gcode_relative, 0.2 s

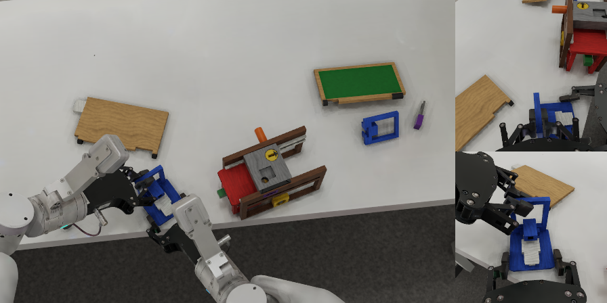R 528 147 14, 80 43 -42, 48 -88 0, 61. L 575 183 64, 41 -71 -58, -87 -49 -2, 8. Camera 193 89 1060, 38 -5 -92, -12 -99 0

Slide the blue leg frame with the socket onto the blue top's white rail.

T1 G91 G1 X0.0 Y0.0 Z0.0 A0.0 B0.0 C0.0 S19.9
T2 G91 G1 X-5.0 Y-2.2 Z0.0 A0.0 B0.0 C0.0 S0.0
